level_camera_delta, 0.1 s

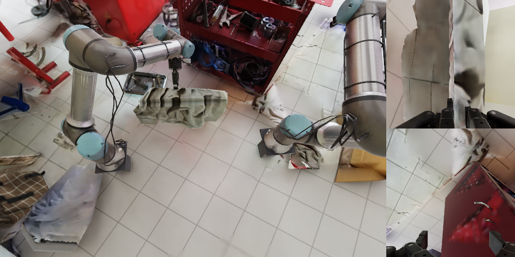R 646 572 754, -5 87 49, -99 0 -12, 88. L -109 870 627, 2 48 -88, 1 -88 -48, 17. Camera 1194, -1 92 40, 100 1 0

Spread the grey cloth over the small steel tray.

R500500500500500500501 L468485529501536500484
